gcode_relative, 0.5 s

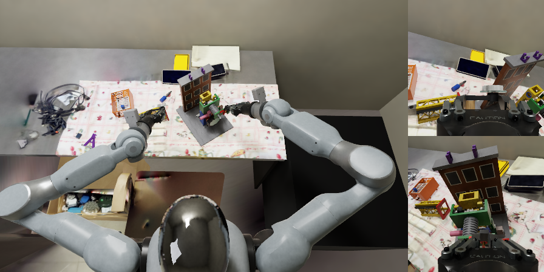R 610 -138 221, 51 51 -69, 50 -83 -24, 16. L 571 167 281, 80 -17 -58, -1 -96 27, 57. Camera -1 -19 1221, 43 -1 -90, -2 -100 0

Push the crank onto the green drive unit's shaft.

T1 G91 G1 X0.0 Y0.0 Z0.0 A0.0 B0.0 C0.0 S0.0
T2 G91 G1 X-19.8 Y-54.2 Z15.6 A-4.4 B2.9 C2.8 S15.8
